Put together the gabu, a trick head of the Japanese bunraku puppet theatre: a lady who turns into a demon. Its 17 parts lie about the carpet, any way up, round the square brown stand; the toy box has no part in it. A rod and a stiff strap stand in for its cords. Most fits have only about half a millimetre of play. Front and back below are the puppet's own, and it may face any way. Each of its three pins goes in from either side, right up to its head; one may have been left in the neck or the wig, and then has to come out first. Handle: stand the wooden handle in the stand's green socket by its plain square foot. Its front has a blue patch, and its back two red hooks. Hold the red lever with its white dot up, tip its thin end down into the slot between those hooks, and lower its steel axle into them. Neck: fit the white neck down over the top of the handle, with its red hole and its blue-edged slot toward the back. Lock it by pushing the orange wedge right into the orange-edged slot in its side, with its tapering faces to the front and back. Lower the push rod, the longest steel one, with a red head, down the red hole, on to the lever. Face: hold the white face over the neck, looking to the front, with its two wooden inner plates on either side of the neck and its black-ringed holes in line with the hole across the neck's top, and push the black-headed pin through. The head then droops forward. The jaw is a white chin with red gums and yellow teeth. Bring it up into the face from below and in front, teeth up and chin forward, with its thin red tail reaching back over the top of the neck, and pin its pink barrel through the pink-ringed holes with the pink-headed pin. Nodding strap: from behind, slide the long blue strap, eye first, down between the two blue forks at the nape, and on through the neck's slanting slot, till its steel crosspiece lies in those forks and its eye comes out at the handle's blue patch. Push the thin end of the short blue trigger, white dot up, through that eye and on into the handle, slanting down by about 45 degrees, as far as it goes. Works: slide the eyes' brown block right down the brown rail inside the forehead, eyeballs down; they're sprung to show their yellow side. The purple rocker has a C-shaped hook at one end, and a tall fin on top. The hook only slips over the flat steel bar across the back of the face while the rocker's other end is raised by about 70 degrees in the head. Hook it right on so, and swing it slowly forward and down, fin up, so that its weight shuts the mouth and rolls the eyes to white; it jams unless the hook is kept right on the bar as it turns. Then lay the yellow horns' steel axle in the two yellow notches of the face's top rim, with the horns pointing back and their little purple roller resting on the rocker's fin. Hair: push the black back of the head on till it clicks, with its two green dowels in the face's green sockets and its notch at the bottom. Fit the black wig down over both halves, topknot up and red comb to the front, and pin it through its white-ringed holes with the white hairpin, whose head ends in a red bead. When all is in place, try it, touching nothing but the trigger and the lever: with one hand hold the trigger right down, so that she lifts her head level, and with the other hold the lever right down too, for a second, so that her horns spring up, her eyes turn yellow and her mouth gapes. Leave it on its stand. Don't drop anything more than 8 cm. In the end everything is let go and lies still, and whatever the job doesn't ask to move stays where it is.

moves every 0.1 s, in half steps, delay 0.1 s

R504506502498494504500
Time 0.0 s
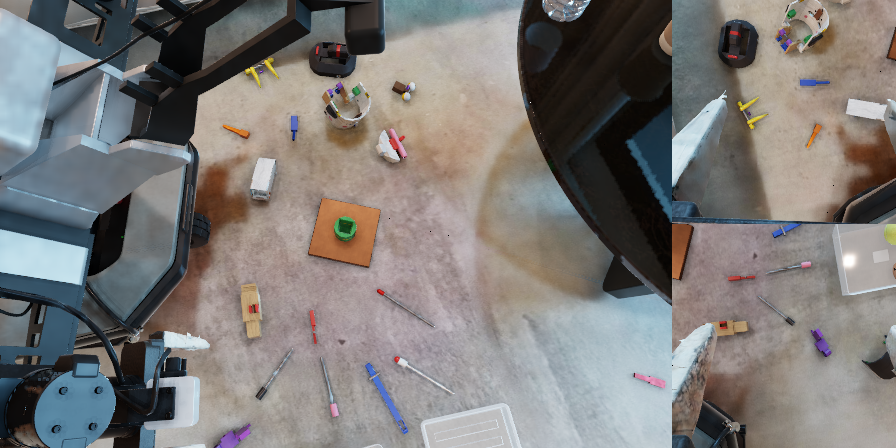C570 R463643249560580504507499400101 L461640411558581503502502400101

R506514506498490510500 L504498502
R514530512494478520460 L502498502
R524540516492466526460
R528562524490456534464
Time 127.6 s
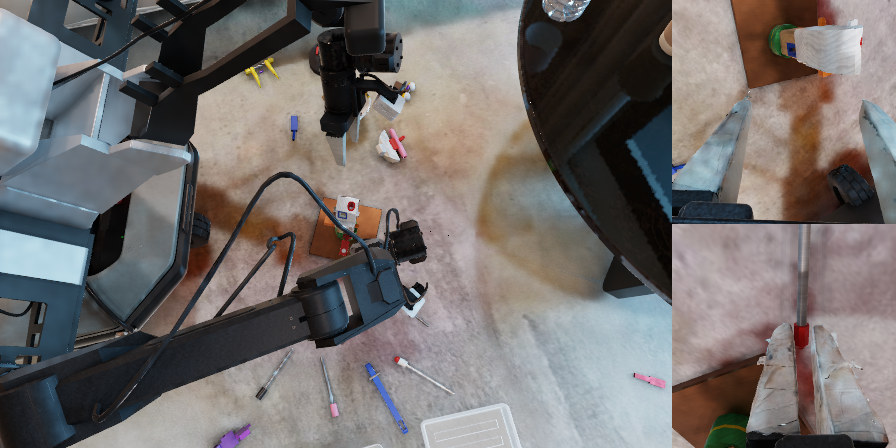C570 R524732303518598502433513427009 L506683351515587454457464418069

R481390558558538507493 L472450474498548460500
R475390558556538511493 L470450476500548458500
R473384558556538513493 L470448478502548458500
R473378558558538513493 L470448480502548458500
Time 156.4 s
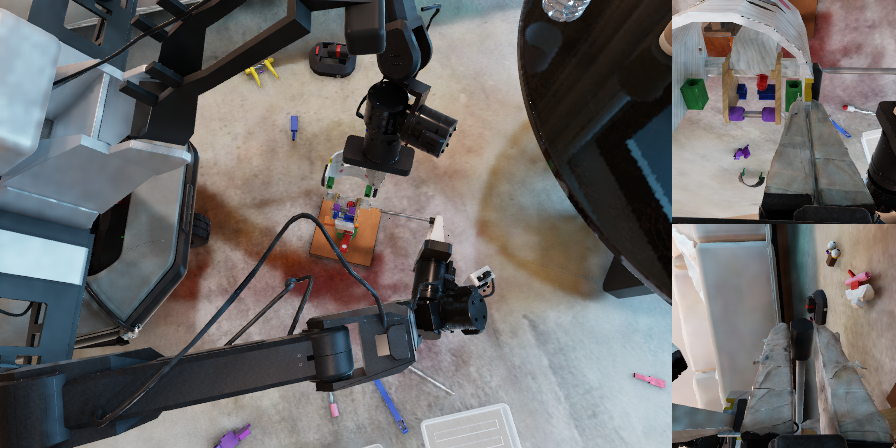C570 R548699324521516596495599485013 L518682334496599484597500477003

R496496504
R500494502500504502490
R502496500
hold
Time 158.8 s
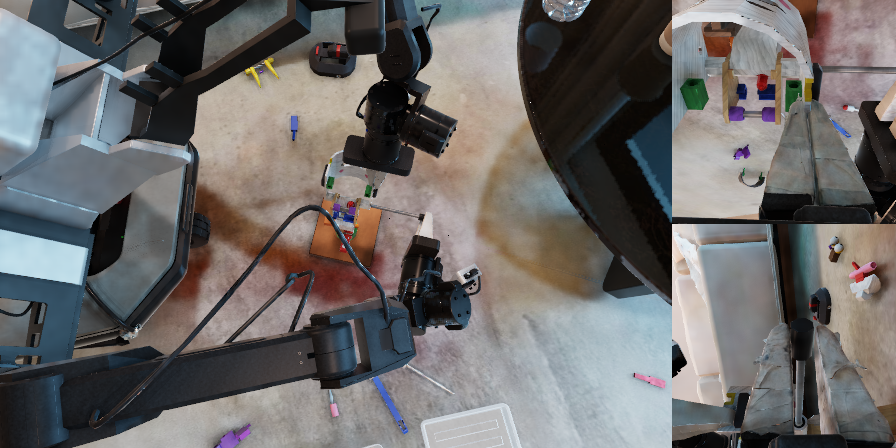C570 R543698326523516596493599485013 L518682334496599484597500477003

R482500504
R490500502
R496500500
hold
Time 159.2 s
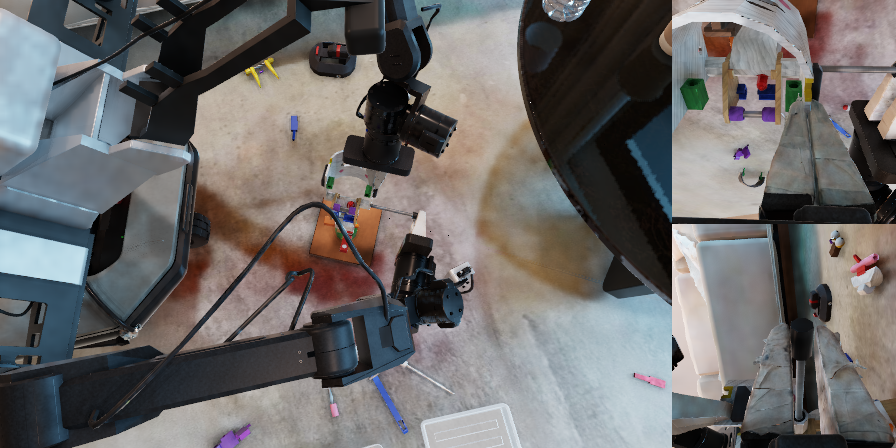C570 R541698326523516596493599485013 L518682334496599484597500477003

hold
R492498502498500498509
R484496504498500496500
R486496504
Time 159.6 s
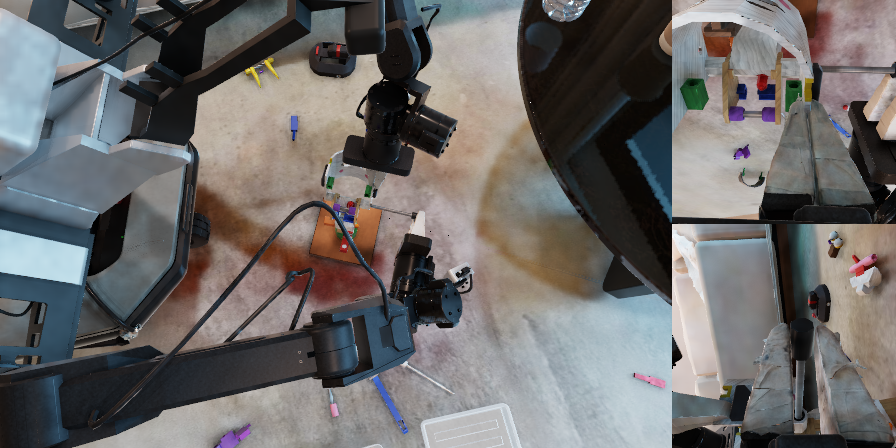C570 R540698327524517596495599484013 L518682334496599484597500477003

R492500504
hold
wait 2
R496498500
R492498498500498498500 L500500504
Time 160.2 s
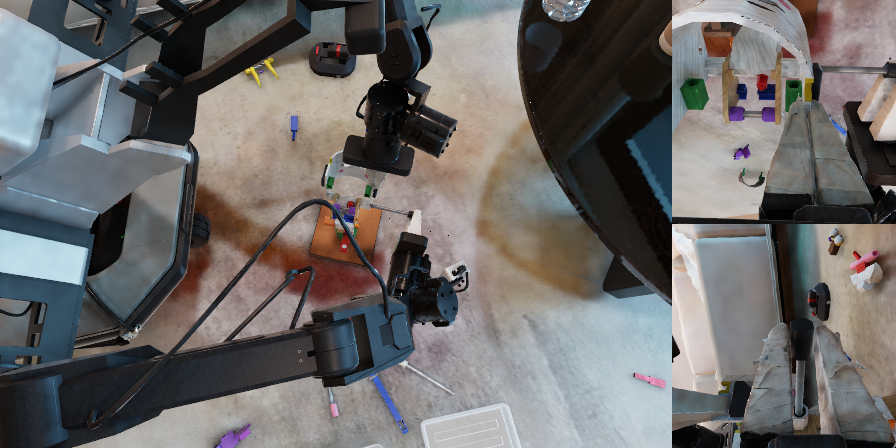C570 R539698327524517596495599484013 L518682334496599484597500477003

R492498502 L500498500
R496498504 L498496496
R496500506 L500502496
R496502506 L500506498
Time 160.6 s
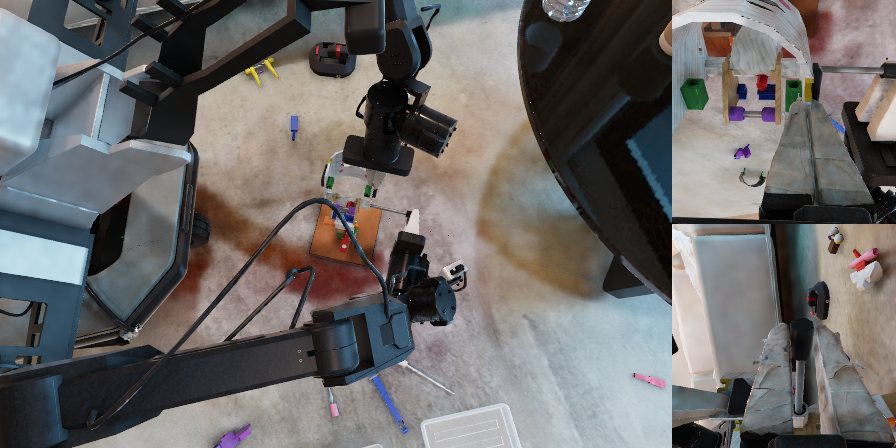C570 R538698327523517596495599484013 L518682334496599483597500477003

R492506504 L502500502
R488506502502500502500 L500496506
R488500500 L500496500
R490496498 L498496494
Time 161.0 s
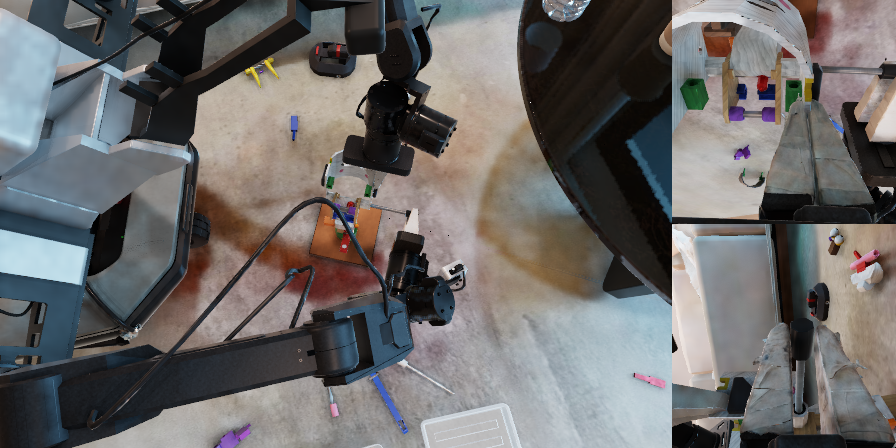C570 R537698327524516596496599484013 L518682334496599484597500477003

R492496502 L500502496
R490498506500498502500 L500506498
R488502506 L502502500
R484506506 L502498500
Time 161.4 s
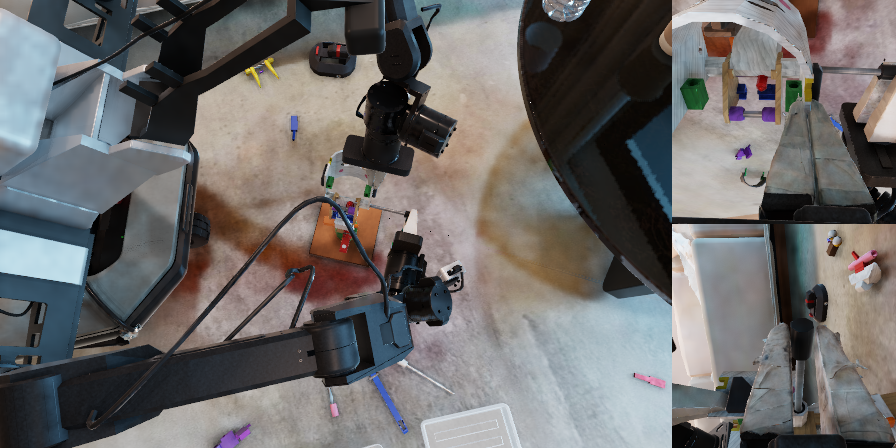C570 R537698327525517595496598483013 L518682334496599484597500476003

R486504506
R488502506
R488502506
R488502506
R488502506
R490500506
R490502506
R490502506
R490500506
R490500506
R492502506
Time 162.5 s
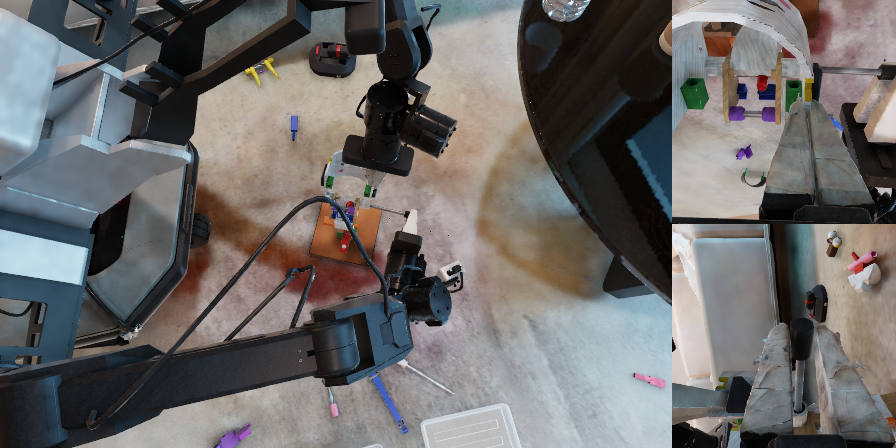C570 R537698327526517595497598483013 L518682334496599484597500476003

R492502504
R492502504
R494502504
R494502504
R494502504
R494502502
R494502502
R494502502
R494502502
R494502504
R494502504
R494502502
R500502504502496502500 L500502498
R506502504502494500500 L500504496
R504500500 L502500502
R502496494 L502498506
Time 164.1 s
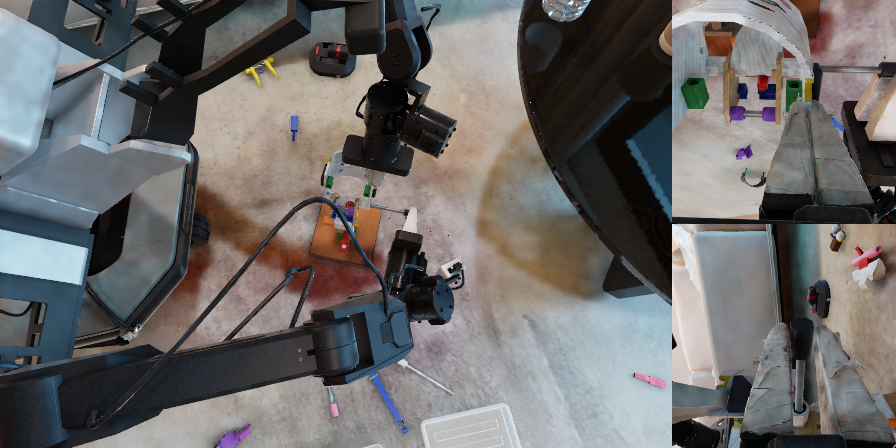C570 R537698328522516596497599484013 L518682334495599484597501477003

R502496496 L500498502
R502494498 L498498498
R502496500 L498502496
R502500504 L498506498
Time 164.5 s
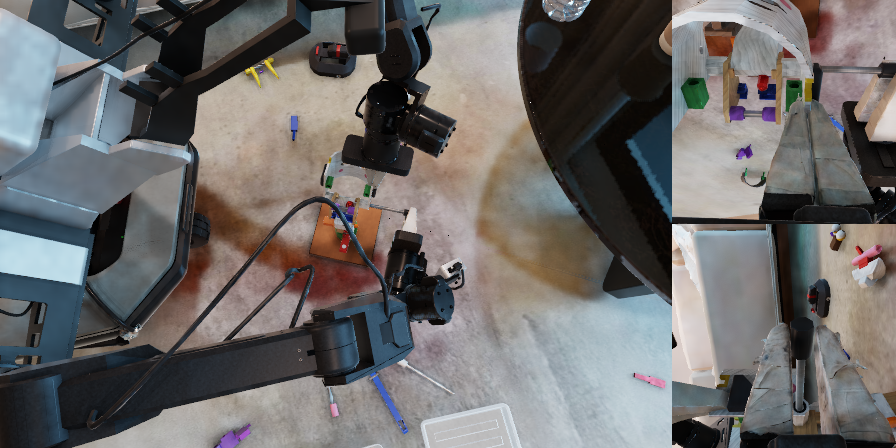C570 R537698328523516596497599484013 L517682334495599484597501476003

R498502502 L500504502
R496504500500502500500 L502500506
R496500498 L502498502
R496498496 L500498498
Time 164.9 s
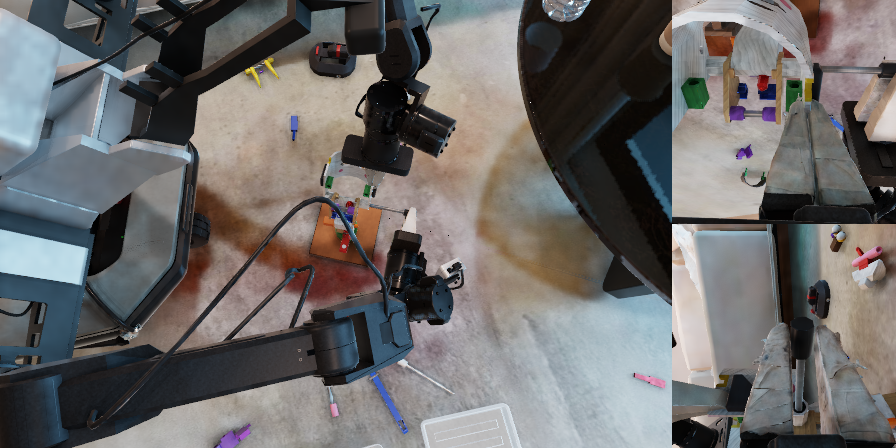C570 R536697328523516596498599484013 L517682334496599484597500476003

R496496498 L500502498
R496496502 L500506498
R496498502 L502504500
R496502504 L502500502
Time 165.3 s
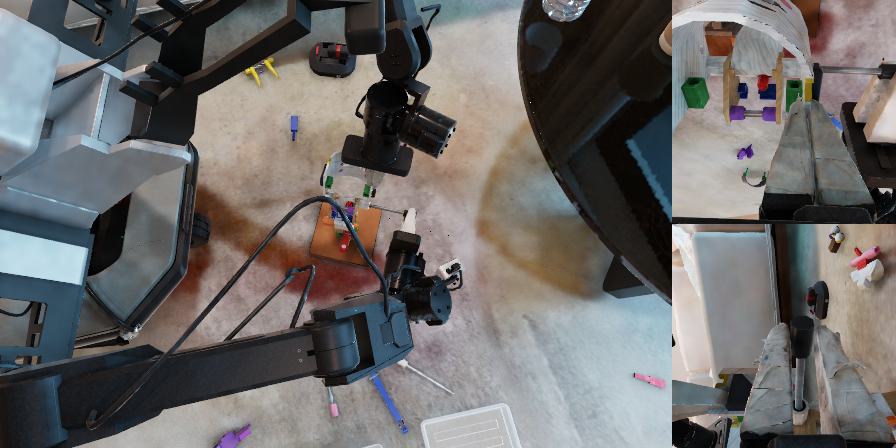C570 R536697327524517596498599484013 L517682334495599484597501476003

R496502504
R498500504
R498500504
R498500504
R498500504
R498500504
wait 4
R500502500 L502498498
R502502498502498502500 L500494498
R502498498 L500498498
R502494496500500500500 L500506496
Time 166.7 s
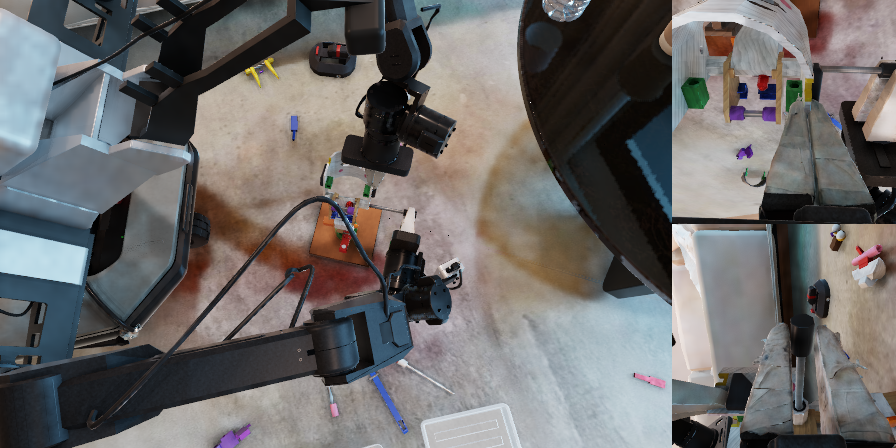C570 R536698328523516596497599484013 L517682334495599484597501476003

R500496500 L500502500
R500498504 L504498506
R500500504 L502496502
R498502504 L500496496
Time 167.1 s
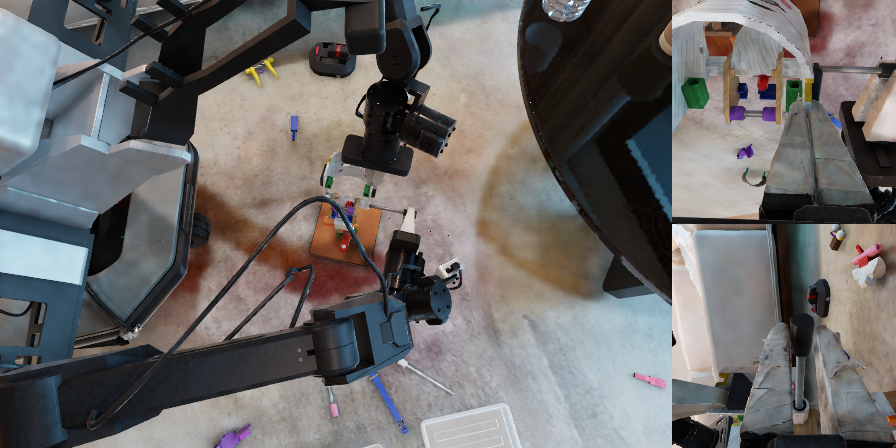C570 R536698328523516596497599484013 L517682334495598483597501476003

R496502500 L498502496
R494500496 L500504496
R494498498 L502500500
R494494498 L502498506
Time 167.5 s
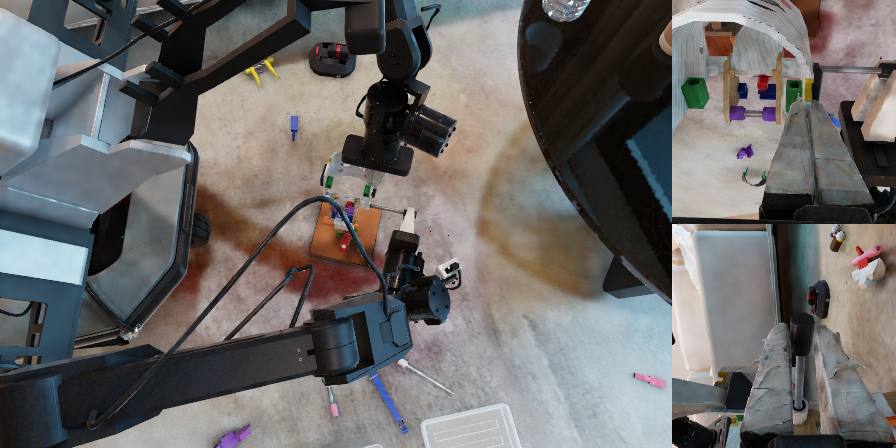C570 R536698327524516596498599484013 L517682334495598483597501476003

R494496504 L502496500
R494498508 L500496496
R492500506 L500498498
R490500504 L500500500
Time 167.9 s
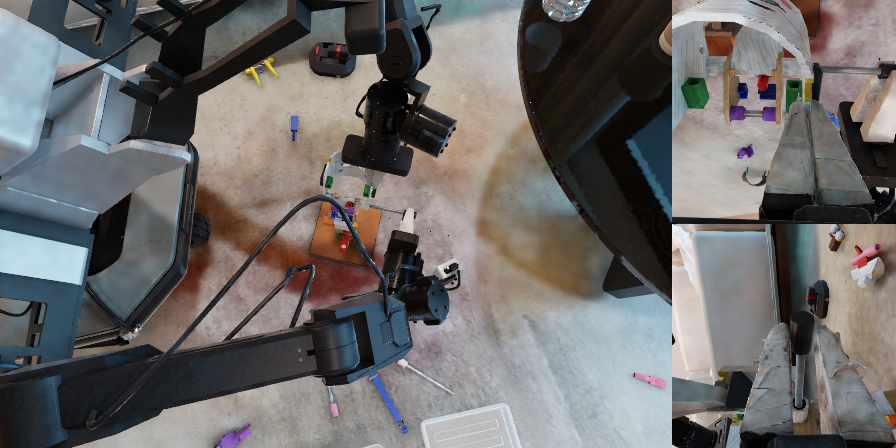C570 R535698327524516596498599484013 L517682334495598483597501476003

R490500504
R490500504
R492500504
R492500504
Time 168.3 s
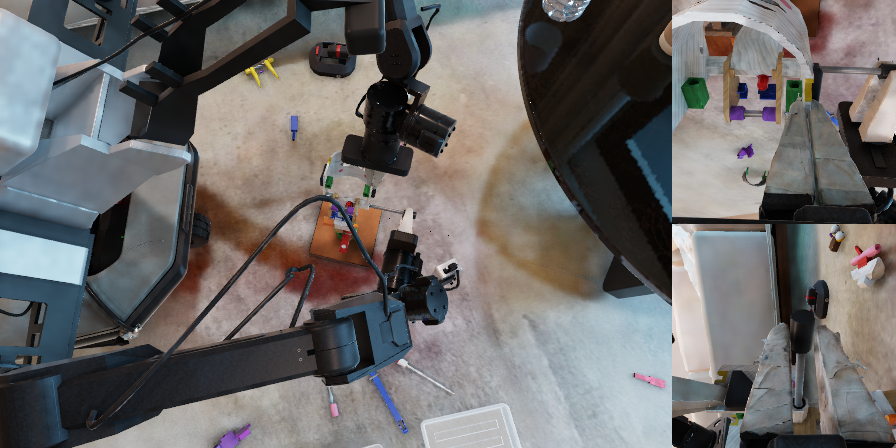C570 R535698327524516596498599484013 L517682334495598483597501476003

R492500504
R492500504
R492500504
R494500504
R494500504
R494500504
R494500504
R494500504
R494500504
R494500504
R494500502
R494500502
R504498500500498498490
R514494496500500494490
R512494496500502496517
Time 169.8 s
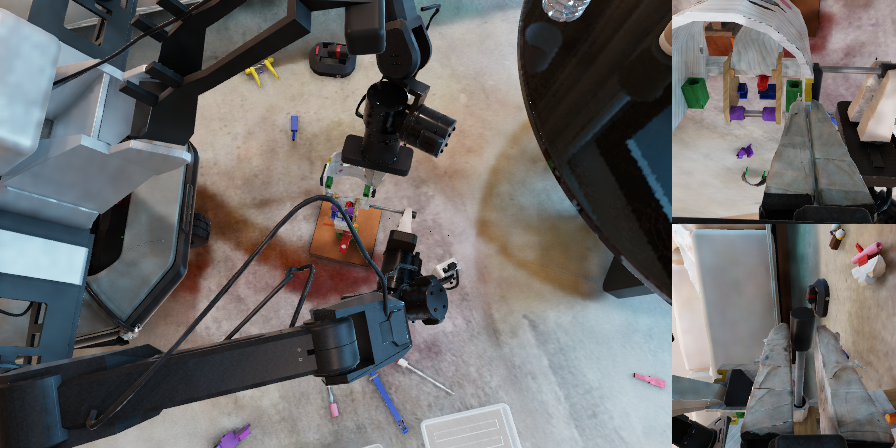C570 R535698328523516596498599484012 L517682334495598483597501476003

R510494496500502496517
R514496494498504496512
R532502480494508494500 L492500502
R536502474492510492500 L494500500
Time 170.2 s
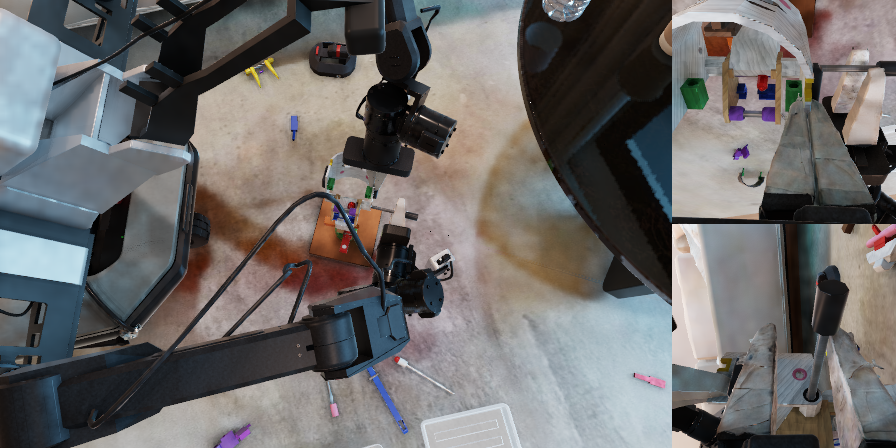C570 R531697331518513597497599488028 L518682334497599483597499477003

R538502474492510492500 L496500500
R530502478494508494500
R520498486496506496500
R512496494
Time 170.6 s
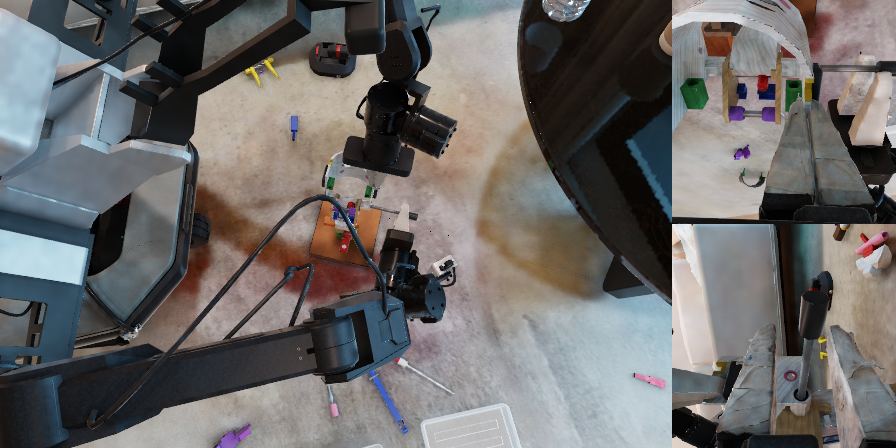C570 R534698328522515596498599485028 L518682334496599483597500477003

R506498498
hold
hold
hold
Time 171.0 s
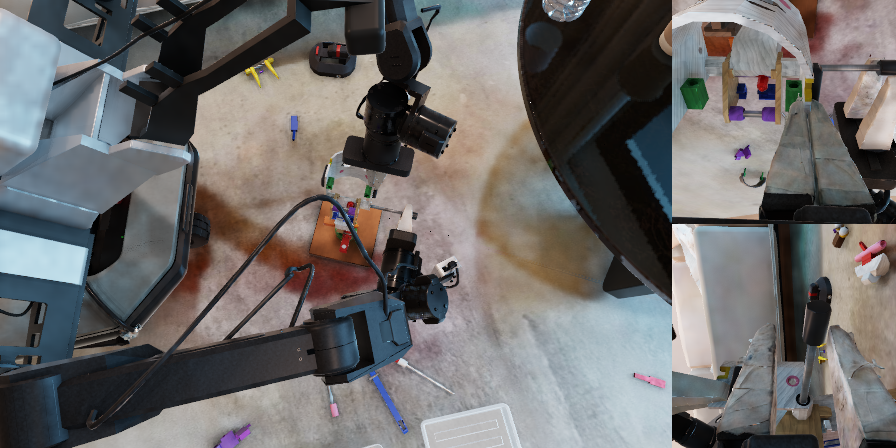C570 R534697328523515596498599485028 L518682334496599483597500477003

hold
R506502498
R512500498
R516498496
R516498496
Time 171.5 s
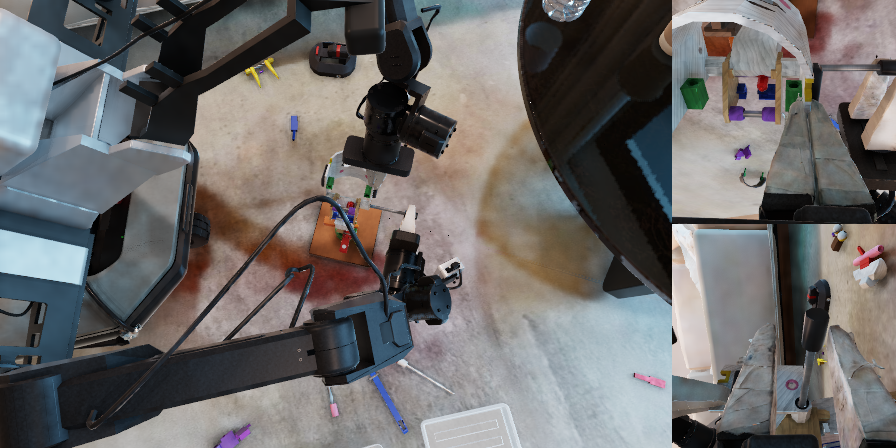C570 R537697327523516596499599484028 L518682334496599484597500477003

R512500498
R506500500
hold
hold
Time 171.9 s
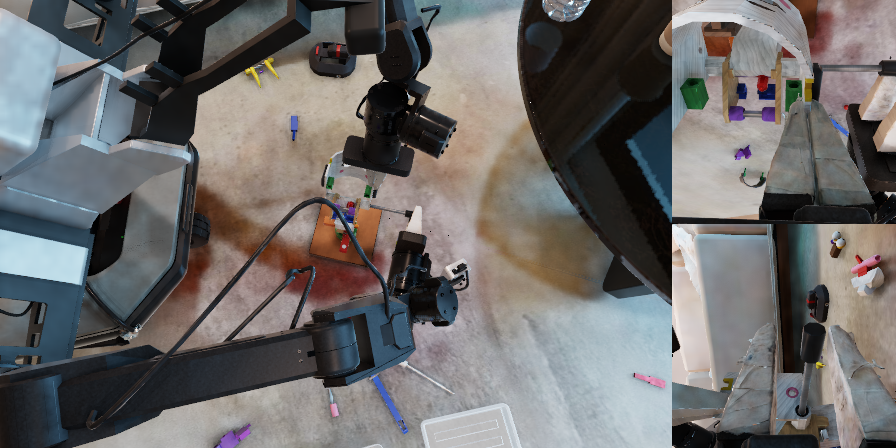C570 R539697327524516596499599484028 L518682334496599484597500477003

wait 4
R498500500500500500495
R498498500500500500495
R498498500500500500495
R500498500502500500495
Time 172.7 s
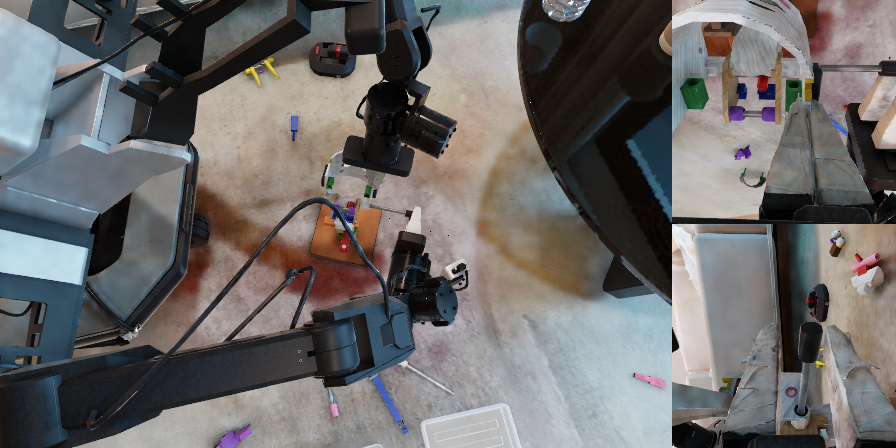C570 R538697327524516596499599484023 L518682334496599484597500477003

R500500500500500500495
R500498502500500500495
R500498502500500500495
R500500500500500500495
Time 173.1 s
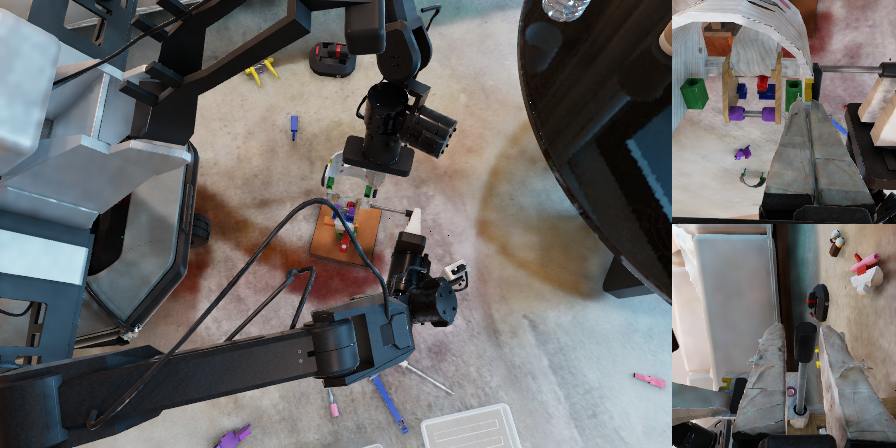C570 R538697327524516596499599484016 L518682334496599484597500477003

R500500500500500500495
R500498502502498500495
R500498502502498500495
R498498502500498500495
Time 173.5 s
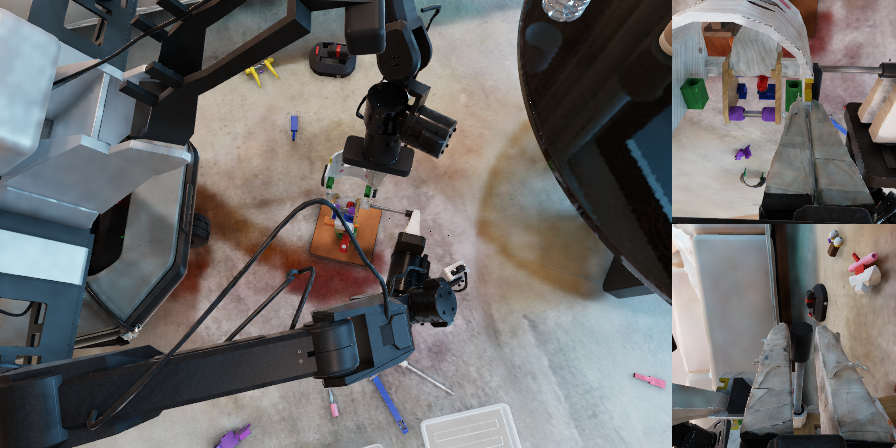C570 R538698327524516596498599484013 L518682334496599484597500477003

R498498502500500500495
R498498502502500500508
hold
hold
